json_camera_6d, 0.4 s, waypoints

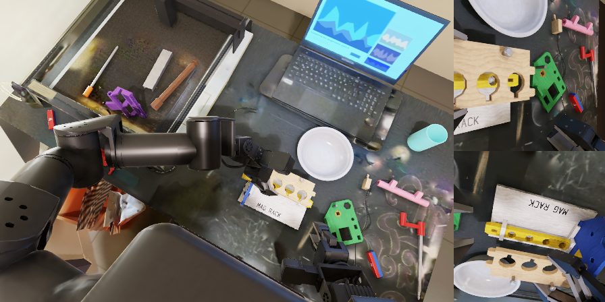R 242 216 747, -1 -39 92, 12 -92 -38, 30. L 153 88 817, 63 48 60, -43 87 -24, 71. Camera 899, 0 -28 -96
{"right": {"position": [0.242, 0.216, 0.747], "rotation": [-0.993, -0.108, -0.055, 0.121, -0.916, -0.383], "gripper": 0.030}, "left": {"position": [0.153, 0.088, 0.817], "rotation": [0.640, 0.110, -0.760, -0.435, 0.868, -0.240], "gripper": 0.071}}

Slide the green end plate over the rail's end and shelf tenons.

{"right": {"position": [0.316, 0.227, 0.743], "rotation": [-0.975, 0.002, -0.222, -0.008, -1.000, 0.023], "gripper": 0.030}, "left": {"position": [0.153, 0.088, 0.817], "rotation": [0.640, 0.110, -0.760, -0.435, 0.868, -0.240], "gripper": 0.031}}
